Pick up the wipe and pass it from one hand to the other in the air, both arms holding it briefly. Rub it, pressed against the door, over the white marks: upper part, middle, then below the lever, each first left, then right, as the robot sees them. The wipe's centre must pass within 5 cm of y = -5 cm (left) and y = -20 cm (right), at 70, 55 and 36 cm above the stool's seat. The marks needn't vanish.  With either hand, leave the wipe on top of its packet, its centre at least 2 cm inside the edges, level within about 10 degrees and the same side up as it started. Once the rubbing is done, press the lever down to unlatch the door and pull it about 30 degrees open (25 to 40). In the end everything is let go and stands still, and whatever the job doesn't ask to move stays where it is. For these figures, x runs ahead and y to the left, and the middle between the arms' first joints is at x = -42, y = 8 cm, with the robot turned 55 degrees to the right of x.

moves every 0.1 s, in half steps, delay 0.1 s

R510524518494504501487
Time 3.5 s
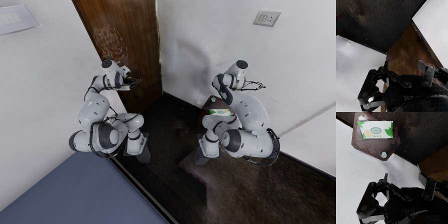C552 R606662447502587549400502501088e585618300 L405662455504587549400503504088e407621304

R522548537489508503487
R539578567483512504489
R547590579481516504500
R550596583478518505500
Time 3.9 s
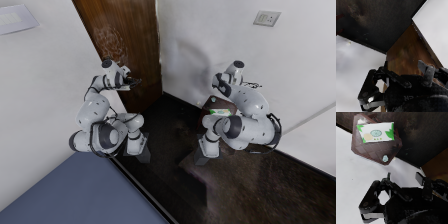C552 R613678458503592539400499510074e586606317 L405662455504587549400503504088e407621304

R547594583479516503500
R547592583479516503500
R548594582478516505500
R548594582478516505500
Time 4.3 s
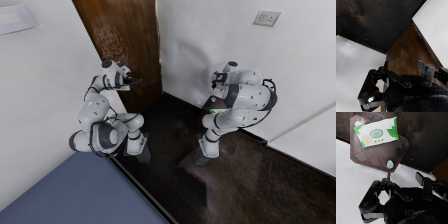C552 R622699474504597522402499522074e591594352 L405662455504587549400503504088e407621304

R547594583480516506500
R545594582480518506500
R546596581478516505500
R538600568481512504500
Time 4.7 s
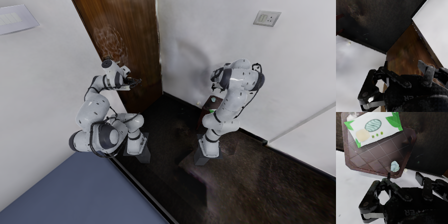C552 R632720491502600507406499534074e597598385 L405662455504587549400503504088e407621304

R529608556486512503500
R516588531493508503500
R508562517
R501522503
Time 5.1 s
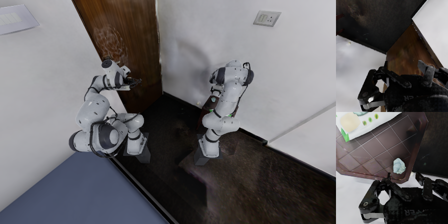C552 R636739498500600500408500539074e601607405 L405662455504587549400503504088e407621304

R500504500
hold
hold
hold
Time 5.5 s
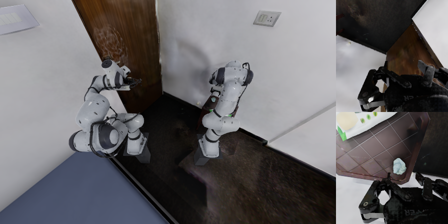C552 R636740498500600500408500539074e602609407 L405662455504587549400503504088e407621304

hold
R498522499
R499542497500498500500
R500570500500496500500
R502578501
R501562503
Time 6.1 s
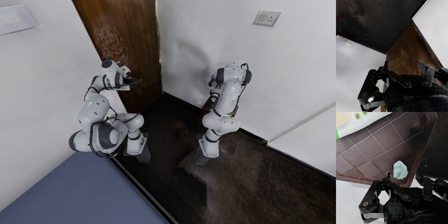C552 R636752497500600499407500538074e603612411 L405662455504587549400503504088e407621304

R501540506
R500520504
R501520503
R503516502501498498460
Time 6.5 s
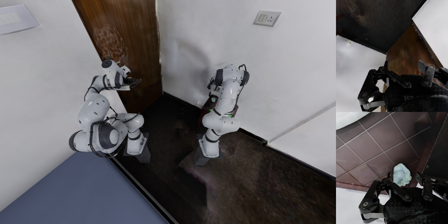C552 R636758497500600499407500538074e604616414 L405662455504587549400503504088e407621304

R502508504501498498460
R501500503500500500460
R500500500500500500460
R501502498500500500460
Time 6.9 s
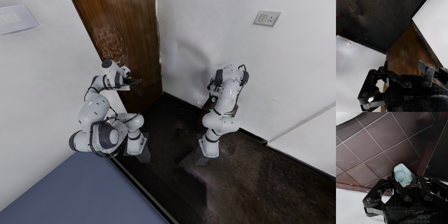C552 R636759498500600500407500537052e604616415 L405662455504587549400503504088e407621304

R502502501500500500460
R498484499500500500460
R497466498
R493440496
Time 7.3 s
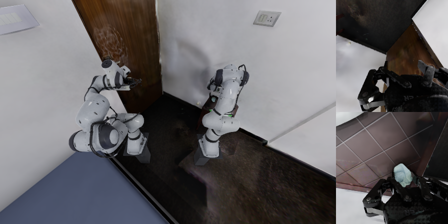C552 R636756498500600500407499537052e603615413 L405662455504587549400503504088e407621304

R492430495
R493444496
R496462495
R499486497
